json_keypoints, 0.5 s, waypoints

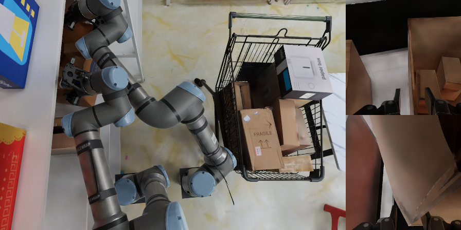R 754 384 1068, 19 80 -58, -97 24 1, 35. L 418 349 1074, 17 75 -64, 97 -23 -1, 36. Camera 74 3 1863, 26 -7 -96, -9 -99 5
{"right": {"points": [731.6, 288.3, 1137.2, 781.4, 377.2, 1068.0, 727.6, 390.3, 1068.3]}, "left": {"points": [397.6, 259.3, 1150.3, 445.5, 342.6, 1073.3, 391.3, 355.7, 1073.9]}}

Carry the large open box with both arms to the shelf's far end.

{"right": {"points": [728.3, 273.9, 1148.2, 777.7, 362.9, 1079.0, 724.3, 375.8, 1079.3]}, "left": {"points": [394.1, 245.9, 1161.7, 441.7, 329.2, 1084.6, 388.0, 342.2, 1085.1]}}
